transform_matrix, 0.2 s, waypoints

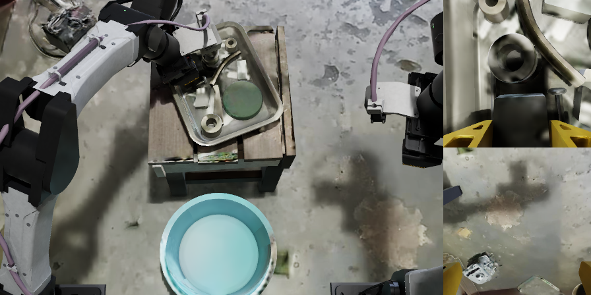R 284 -329 493, -1 -1 -100, 98 -21 -1, 91. L 472 61 382, 22 -37 -90, -93 -36 -8, 38. Camera 16 -4 1201, 32 0 -95, -1 -100 0
right matrix: 0.205 0.979 -0.014 0.284 0.979 -0.205 -0.008 -0.329 -0.010 -0.012 -1.000 0.493; gripper: 0.091
left matrix: 0.298 -0.928 0.222 0.472 -0.857 -0.363 -0.366 0.061 0.421 -0.081 -0.904 0.382; gripper: 0.038

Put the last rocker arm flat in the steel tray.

right matrix: 0.204 0.979 -0.013 0.285 0.979 -0.204 -0.008 -0.329 -0.010 -0.011 -1.000 0.493
left matrix: 0.294 -0.932 0.213 0.472 -0.857 -0.356 -0.372 0.060 0.422 -0.073 -0.904 0.375; gripper: 0.000
